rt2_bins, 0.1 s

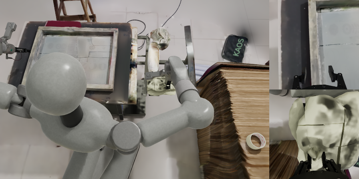R 468 -290 36, 3 1 -100, 94 35 3, 23. L 322 611 145, 45 15 -88, 31 -95 0, 53. Camera -110 -293 1227, 37 14 -92, 36 -93 0

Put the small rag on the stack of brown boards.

0 128 128 128 128 128 128 255 128 128 128 128 128 128 63
